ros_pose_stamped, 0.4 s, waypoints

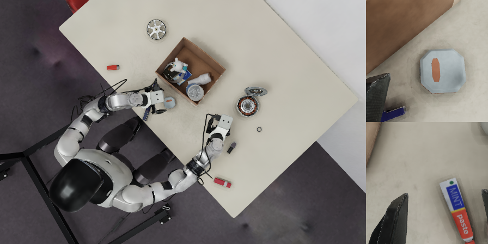R 435 -240 66, 69 24 -69, 28 -96 -6, 61. L 359 3 82, 46 -49 -74, -71 -70 2, 79. Camera 295 -150 1186, 4 3 -100, 60 -80 0
right_pose: {position: {x: 0.4350, y: -0.2399, z: 0.0661}, orientation: {x: -0.910, y: -0.120, z: -0.388, w: 0.082}}
right_gripper: {position: 0.0613}
left_pose: {position: {x: 0.3590, y: 0.0027, z: 0.0817}, orientation: {x: 0.862, y: -0.355, z: 0.330, w: 0.147}}
left_gripper: {position: 0.0795}

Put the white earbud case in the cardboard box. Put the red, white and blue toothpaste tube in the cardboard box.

right_pose: {position: {x: 0.4196, y: -0.2623, z: 0.0335}, orientation: {x: -0.903, y: -0.207, z: -0.374, w: 0.042}}
right_gripper: {position: 0.0597}
left_pose: {position: {x: 0.3653, y: -0.0098, z: 0.0313}, orientation: {x: 0.880, y: -0.337, z: 0.310, w: 0.126}}
left_gripper: {position: 0.0797}
